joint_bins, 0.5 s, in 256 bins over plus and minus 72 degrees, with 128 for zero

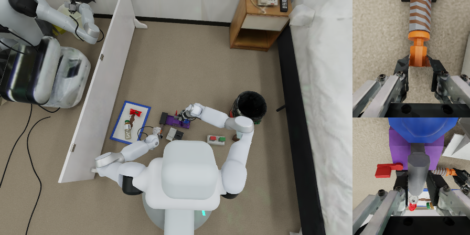R joints 7 65 -74 72 -134 27 24, 489 31 142, 9 45 -89, -98 19 0, 24. L joints 45 -46 35 -90 -72 22 -37, 369 191 21, 42 -7 -90, -17 -99 0, 22. Camera 29 30 1491, 32 1 -95, 5 -100 0

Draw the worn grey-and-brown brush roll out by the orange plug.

128 128 128 128 128 128 128 0 138 140 128 110 128 122 121 0
